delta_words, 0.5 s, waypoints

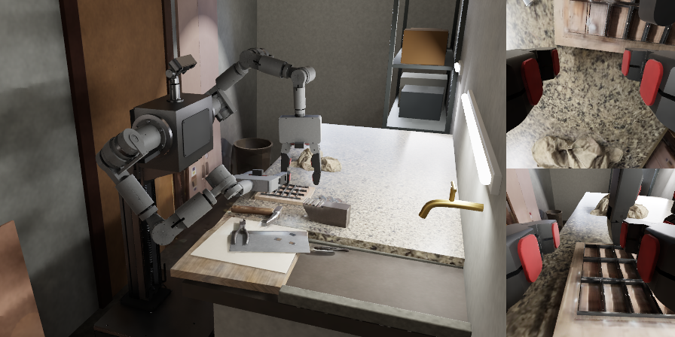R 71 734 1919, 32 22 92, 95 -5 -31, 106. L 211 763 1944, 5 100 -1, -96 5 26, 106. Camera 798, 0 34 94, 100 0 0

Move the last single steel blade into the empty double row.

R left 5 down 1 away 5 tipaway 0 close 1 L left 1 down 4 away 3 tipaway 1 close 1
